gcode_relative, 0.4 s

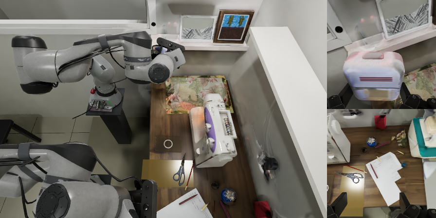R 347 -367 407, 49 1 -87, -2 -100 -2, 88. L 387 297 422, 10 81 -57, 94 -26 -21, 80. Camera 376 -380 1064, -1 50 -86, 100 1 0

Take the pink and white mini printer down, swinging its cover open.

T1 G91 G1 X0.9 Y8.2 Z-1.8 A2.4 B1.8 C0.6 S88.0
T2 G91 G1 X-8.8 Y-35.0 Z-13.3 A3.0 B4.6 C-7.8 S40.2
